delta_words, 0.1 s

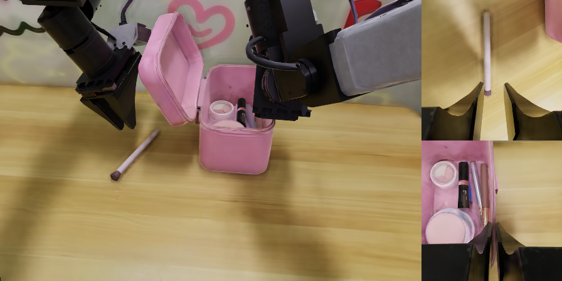R 107 352 470, 9 57 82, 99 0 -11, 5. L -139 385 475, 44 89 9, 84 -38 -39, 24. Camera 458, 1 67 74, 100 -1 0

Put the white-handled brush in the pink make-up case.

R right 0 tipaway 0 close 5 L left 5 down 8 cw 1 tipleft 3 close 1
